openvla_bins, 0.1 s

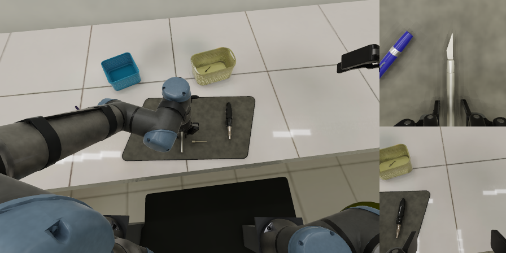R 366 -126 420, 1 -4 100, 100 0 -1, 87. L -32 35 790, 1 43 90, 100 -2 0, 28. Camera 748, -1 -43 -90

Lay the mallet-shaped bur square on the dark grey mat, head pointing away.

128 128 128 128 128 128 254 131 124 117 128 124 119 83
